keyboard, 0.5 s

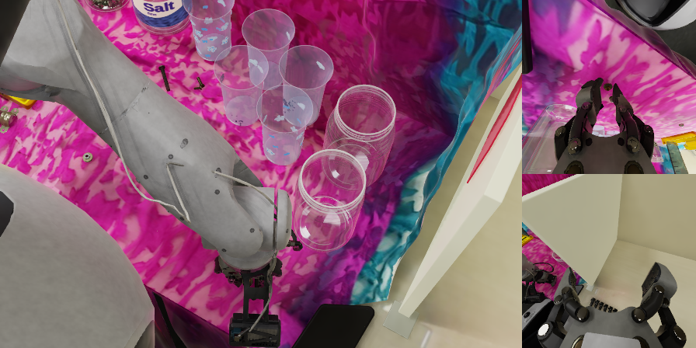R 329 621 189, 12 27 96, 99 0 -13, 121. L -21 954 300, 0 100 1, -100 0 2, 15. Camera 971, 0 89 45, 100 0 0

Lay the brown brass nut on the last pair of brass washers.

L> r25 w2 z3
